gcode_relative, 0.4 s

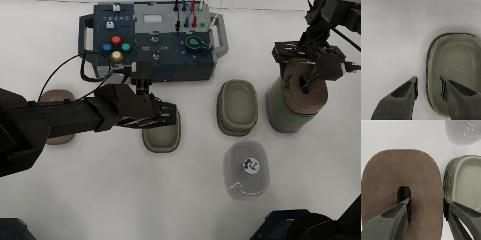R 365 -340 142, -35 7 -94, -1 100 8, 38. L 314 18 55, 33 2 -94, 0 -100 -2, 26. Camera 4 -2 767, 39 -9 -92, -4 -100 8

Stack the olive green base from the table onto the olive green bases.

T1 G91 G1 X-0.6 Y-0.2 Z-0.5 A0.0 B0.0 C0.0 S27.0
T2 G91 G1 X0.0 Y0.0 Z0.0 A0.0 B0.0 C0.0 S25.0
